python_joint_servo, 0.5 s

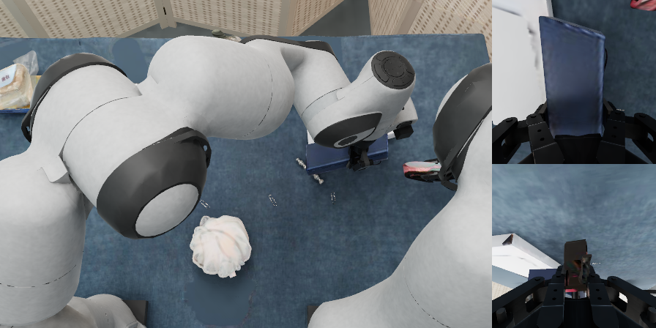R joints -2 20 -43 -138 48 107 -30, 335 -415 94, 7 70 -71, -100 10 0, 16. L joints -32 34 -22 -109 18 139 -35, 381 -247 78, -1 0 -100, -96 -26 1, 53. Camera 11 -40 1017, 33 1 -94, 3 -100 0
right.servo_j([-0.027, 0.349, -0.743, -2.401, 0.844, 1.876, -0.524])
right.gripper.move(0.016)
left.servo_j([-0.551, 0.594, -0.383, -1.905, 0.320, 2.430, -0.604])
left.gripper.move(0.053)

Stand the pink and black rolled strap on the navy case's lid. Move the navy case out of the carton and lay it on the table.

right.servo_j([-0.087, 0.296, -0.819, -2.399, 0.644, 1.806, -0.600])
right.gripper.move(0.000)
left.servo_j([-0.669, 0.436, -0.441, -2.223, 0.357, 2.588, -0.705])
left.gripper.move(0.014)
